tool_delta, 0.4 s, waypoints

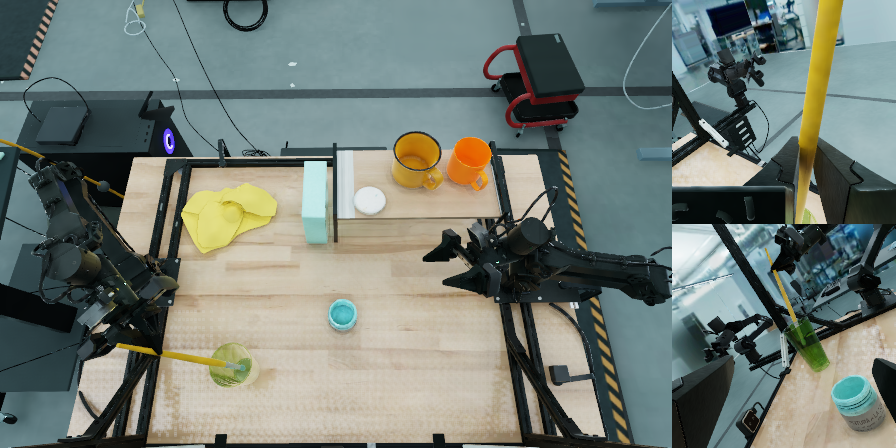R 201 791 258, -95 -10 -29, -30 55 78, 80. L -305 684 85, 67 15 -73, -74 29 -61, 9. Camera 1012, -1 91 42, 100 1 0

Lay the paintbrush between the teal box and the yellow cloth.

L579476488503498501491
